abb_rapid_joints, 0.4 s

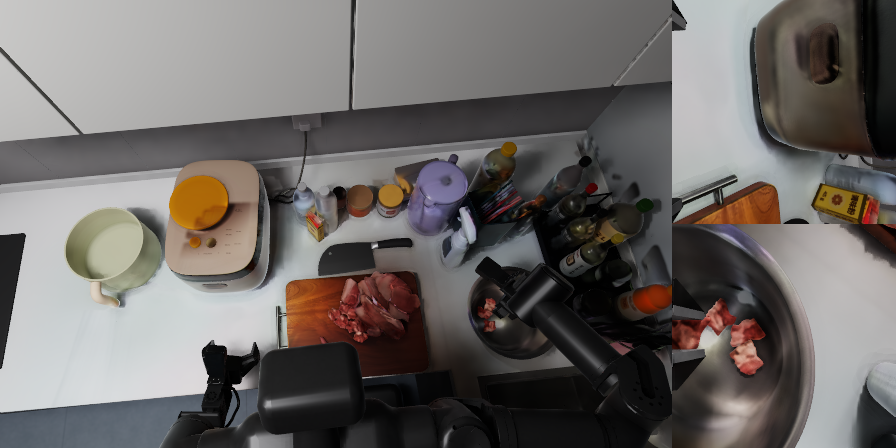R joints 75 -83 -50 -117 -38 62 35, 265 -507 122, 1 0 -100, 65 -76 1, 22. L joints 58 9 3 -142 4 27 -3, 256 229 110, 81 -12 -57, -15 -99 -1, 107. Camera 65 -45 1342, 38 -3 -93, -10 -99 -1
T_ROB_R: MoveAbsJ [74.8,-82.9,-50.5,-117.4,-38.0,62.1,34.8], vmax, fine, tool0;
T_ROB_R: g_MoveTo 22.4;
T_ROB_L: MoveAbsJ [57.9,9.3,2.9,-142.3,4.1,27.3,-3.0], vmax, fine, tool0;
T_ROB_L: g_MoveTo 106.6;

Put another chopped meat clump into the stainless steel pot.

T_ROB_R: MoveAbsJ [77.8,-91.4,-41.2,-103.0,-51.8,49.1,22.7], vmax, fine, tool0;
T_ROB_R: g_MoveTo 20.1;
